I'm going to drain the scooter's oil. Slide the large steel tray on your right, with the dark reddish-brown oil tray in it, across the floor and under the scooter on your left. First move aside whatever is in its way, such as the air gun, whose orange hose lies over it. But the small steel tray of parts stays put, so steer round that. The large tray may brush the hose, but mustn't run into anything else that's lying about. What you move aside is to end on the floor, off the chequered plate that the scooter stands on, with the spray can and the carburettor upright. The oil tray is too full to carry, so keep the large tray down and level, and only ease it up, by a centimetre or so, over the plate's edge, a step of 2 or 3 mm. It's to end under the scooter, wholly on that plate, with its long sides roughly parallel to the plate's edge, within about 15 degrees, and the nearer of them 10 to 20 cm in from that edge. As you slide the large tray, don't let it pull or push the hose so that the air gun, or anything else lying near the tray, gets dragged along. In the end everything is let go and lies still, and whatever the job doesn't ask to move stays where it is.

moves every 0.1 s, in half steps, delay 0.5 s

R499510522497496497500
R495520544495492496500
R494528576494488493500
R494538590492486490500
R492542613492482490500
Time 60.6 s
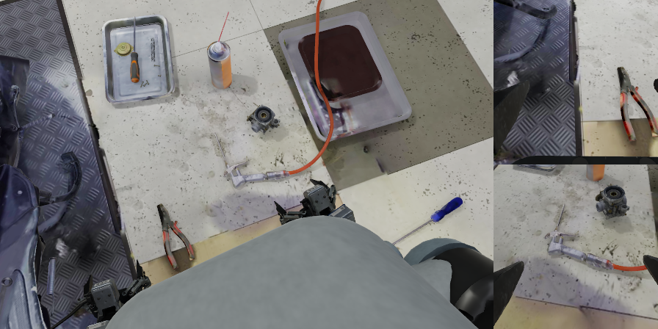C571 R527748322458561567585501553102e609671206 L427745276474558577595501531102e468668137

R490548623490480489500e510554661
R494548625491480487500e506540670
R492548619491480487500
R491546606490484489500
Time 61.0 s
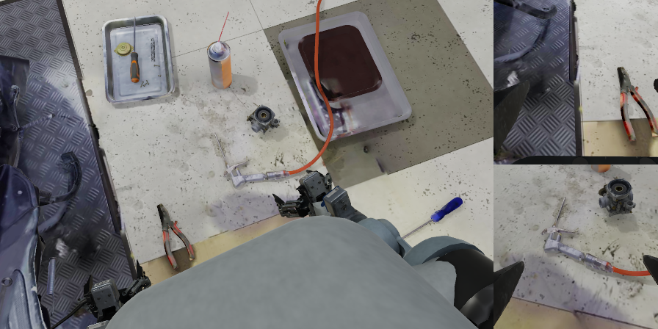C571 R526754331456567560581501559102e610677216 L427745276474558577595501531102e468668137

R494542599492486490500
R495538583493486490500e483494618
R499534574493488490500e484488607
R499528559494490493500
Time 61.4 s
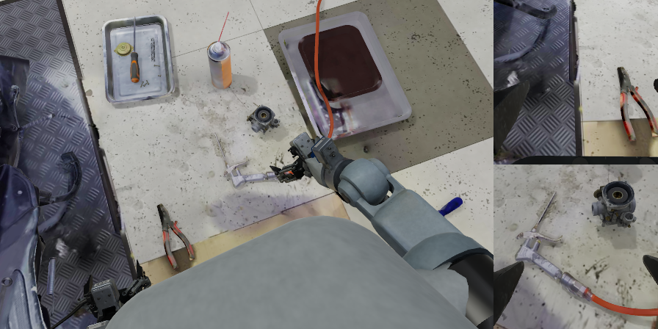C571 R523764353454575547571500570102e611687246 L427745276474558577595501531102e468668137

R499522550494492493500
R500512529497496497500
R500502513
hold
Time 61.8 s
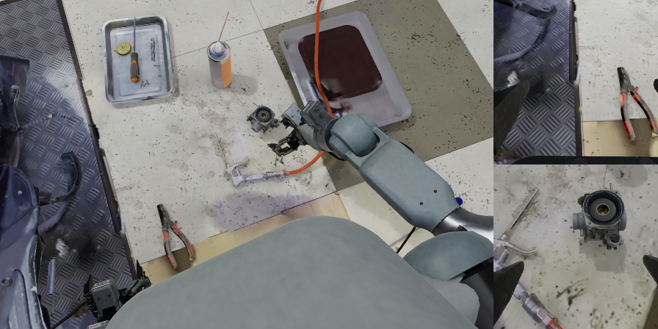C571 R521773373454581536562500578102e607688272 L427745276474558577595501531102e468668137

hold
hold
R490518508500506500500
R482536516500510500500
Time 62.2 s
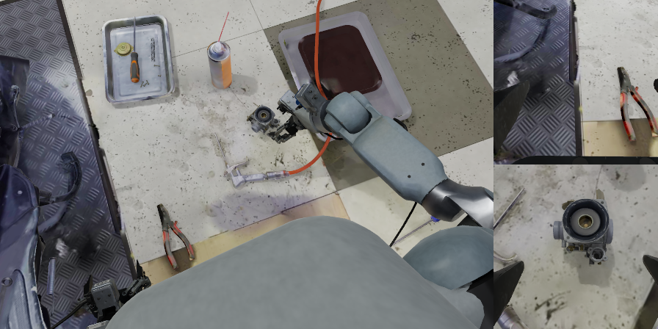C571 R521775379455583533560500580102e604687281 L427745276474558577595501531102e468668137

R470550522500510500500
R471558529500510500500
R472554527498506499500
R478548523
R482534520
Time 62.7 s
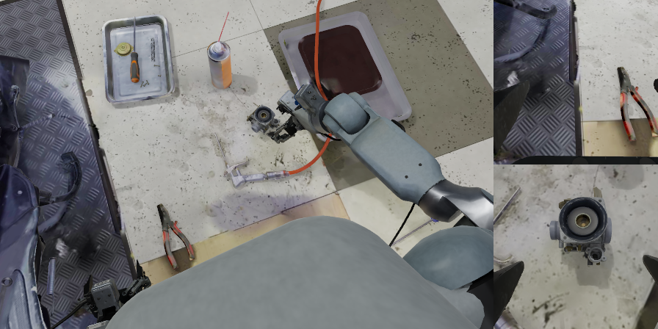C571 R520778380456583534562500579102e601689282 L427745276474558577595501531102e468668137

R484528515
R491516509500502500460e492496518
R498508504500502500460e503494512
R504502502501498498460
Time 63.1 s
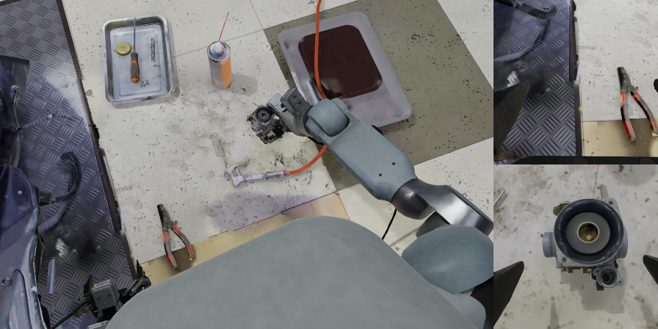C571 R514789385458583536565500576102e590693285 L427745276474558577595501531102e468668137

R500500500500498500460
R500484500500500500460
R499468502500500500460
R496442505
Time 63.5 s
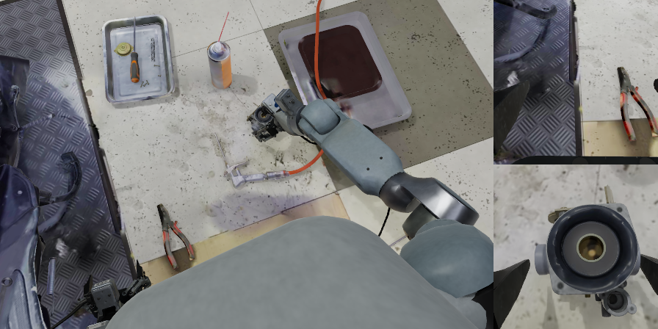C571 R511793387458583536566501575085e586694288 L427745276474558577595501531102e468668137

R491420509
R491442511
R490472508
R494492504
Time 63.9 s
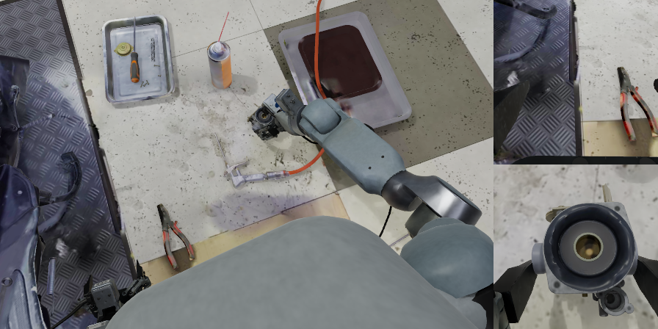C571 R513793386459584535566501575076e588693289 L427745276474558577595501531102e468668137

R494492504
R494490504
R493490506
R493492506
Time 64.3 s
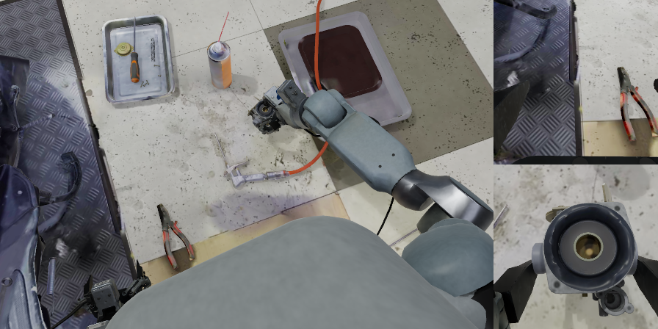C571 R513783387459584535566501575076e592691287 L427745276474558577595501531102e468668137

R495492506
R495490506
R493490506
R493490506
R493490506
R493490506
R511474496502508501490
R529460485502516501490
R555452466502524501490
R572452454502530501490
R592460439502534501490
R605470429501536498490
R610484418500538500490e563472397
R615490421500540500490
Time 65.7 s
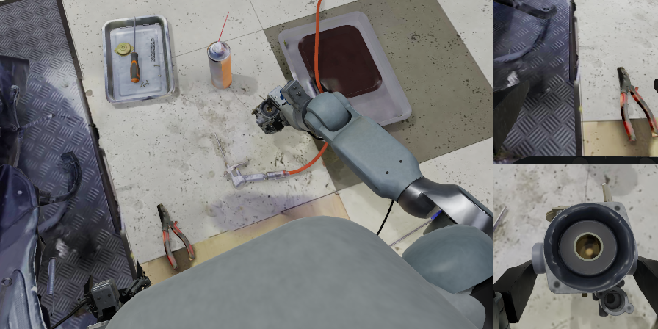C571 R517778384462584539572500569076e596691282 L427745276474558577595501531102e468668137

R616494423500540500490
R616496423502540501490e541458405
R619498422500542500490e543448416
R622498422499540497490
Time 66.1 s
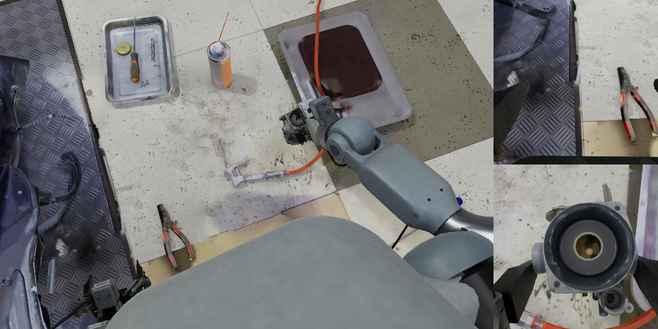C571 R537772372474584548588500548076e610687265 L427745276474558577595501531102e468668137

R618498424501540498490
R621498423500542500490
R618500424500542500490e505456421
R617500426501540498490e502458428
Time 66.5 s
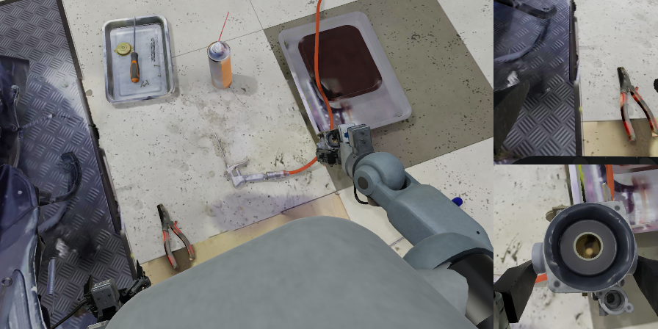C571 R561771357489583554598501519076e618681245 L427745276474558577595501531102e468668137

R599520438499534497490
R587540445499532497490
R561562464500530500490
R539574476498526499490
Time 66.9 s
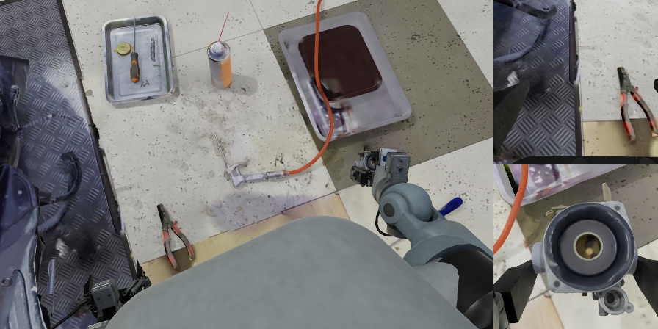C571 R585771341505583555599501489076e620674227 L427745276474558577595501531102e468668137

R514568493500516500490
R505558502501508498490
R504544500
R503532499
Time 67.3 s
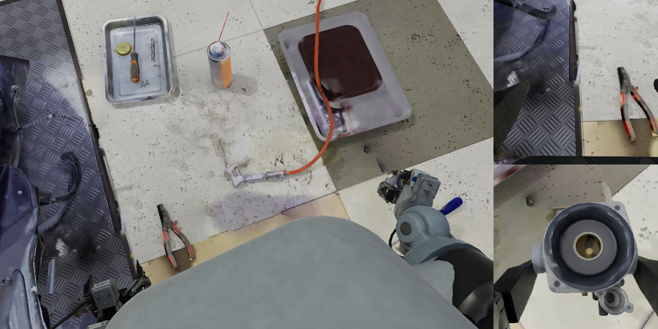C571 R605778329521583551593500463076e616672217 L427745276474558577595501531102e468668137

R504514502
R503504503
R501500503502500501525
R501502503500500500525
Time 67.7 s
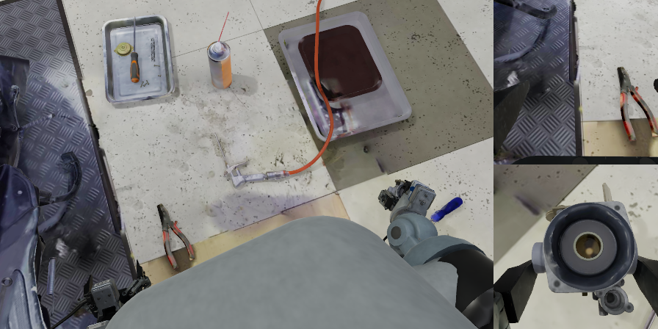C571 R606790327525583549589500455076e611678218 L427745276474558577595501531102e468668137

R504502500501500498523
R501504498500500500508
R501506494
R502506495
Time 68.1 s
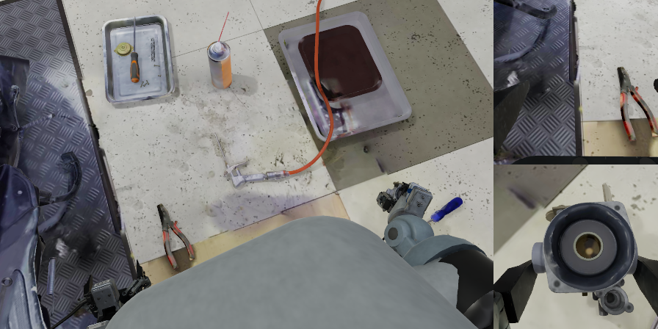C571 R606792328524583550589500455078e610679218 L427745276474558577595501531102e468668137

R502504495
R502504495
R502504495
R502504495
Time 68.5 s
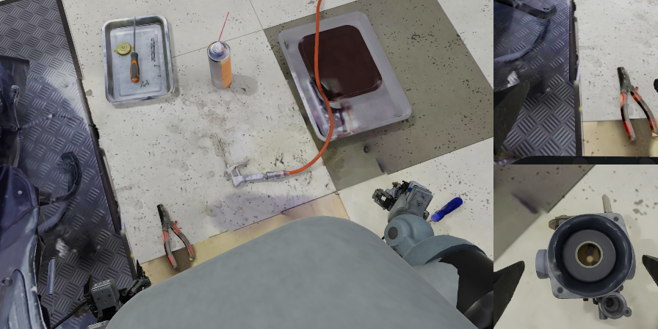C571 R606792329525583550589501455101e610679219 L427745276474558577595501531102e468668137

R502504495
R502504495
R502504496
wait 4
R491478485
R486454472
R469428462498496499465
R456414458496490498465
R407438486495482502474
R374468515493478501491
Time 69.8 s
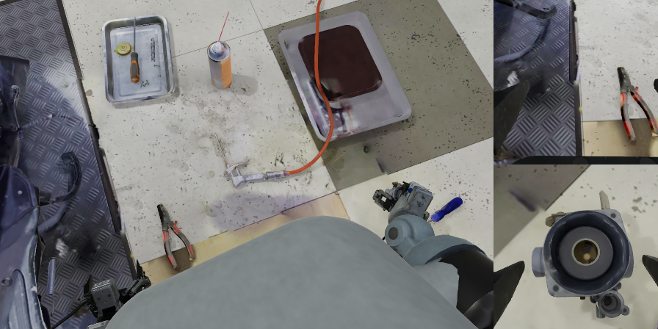C571 R606791327525583550589500455101e610677217 L427745276474558577595501531102e468668137

R351488537494476504500
R348496545494476504500
R348500534493476501500
R346500524493476501500
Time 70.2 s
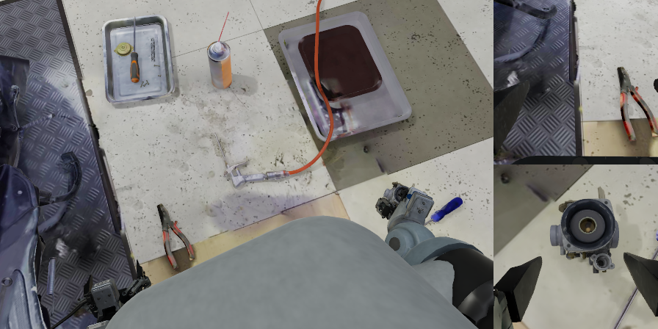C571 R599780320523585548591498459070e612673212 L427745276474558577595501531102e468668137

R346504509492476503500
R348506505492478503500e461550575
R350506497491478500500e461548581
R350504495491474500500
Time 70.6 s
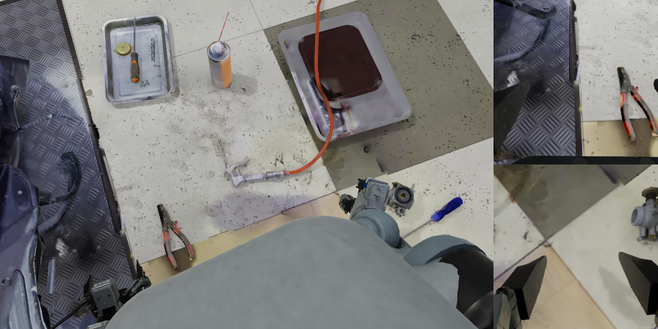C571 R568778325515588545597496477066e606683221 L427745276474558577595501531102e468668137

R347506487490474502500
R353506485493478501500
R354506484493478501500e432534572
R353506481491476500500e431528583
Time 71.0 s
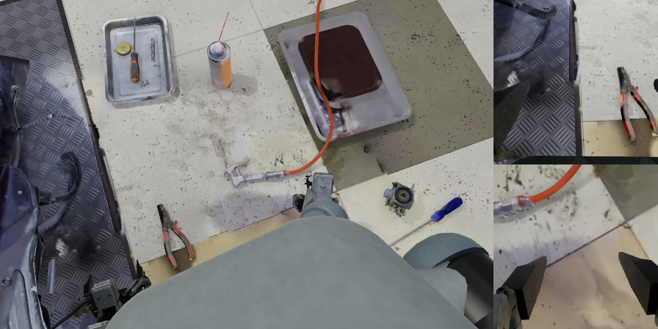C571 R542779325508591541599495491066e598693231 L427745276474558577595501531102e468668137

R356504487492474498500
R353506481491476500500
R360508480491478500500
R366508480492478498500e412504572
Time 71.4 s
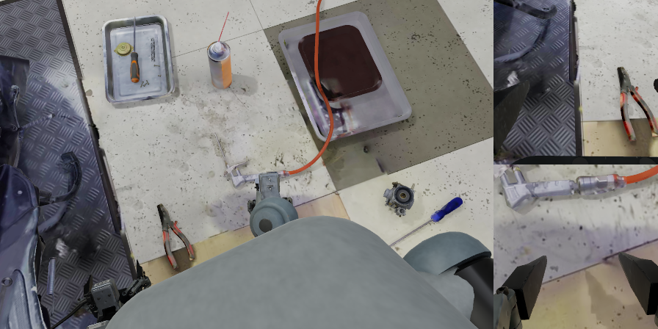C571 R512781322501594535600496508066e583701241 L427745276474558577595501531102e468668137

R380506484494480499500e422496579
R391504494496480498500
R406504490494484499500
R416504490494486499500
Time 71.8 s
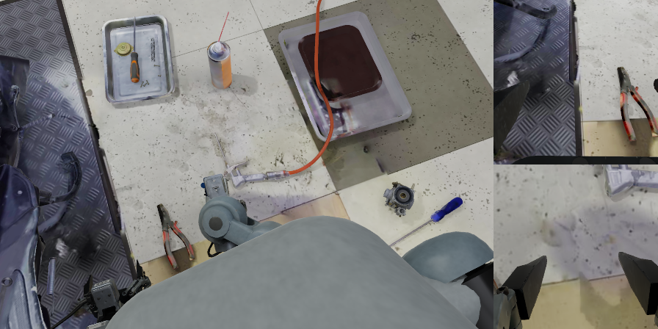C571 R482782317495596528597497525066e566706254 L427745276474558577595501531102e468668137

R436504500499490497500e459470600
R447502505501490498500e463466595
R475500511503492499500
R498500514
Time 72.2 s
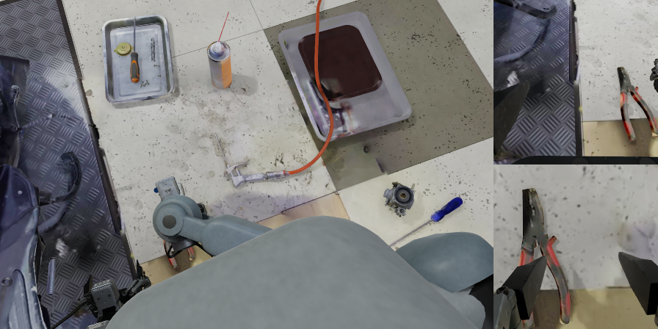C571 R458784313492597521592500539066e550705267 L427745276474558577595501531102e468668137

R504502506
hold
hold
hold
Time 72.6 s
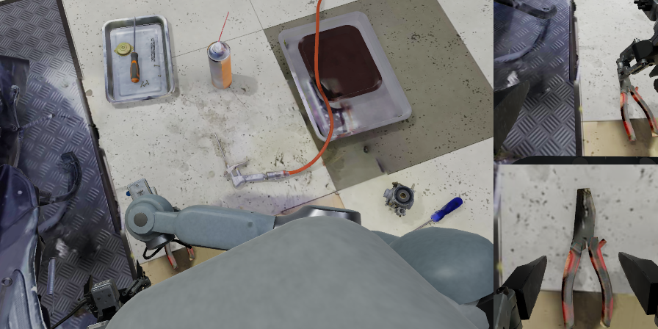C571 R445785310490598517589501545066e541700282 L427745276474558577595501531102e468668137

R498524508501502498500
R497548512
R500564515
R501566518503502499500
R503552521
R504540520
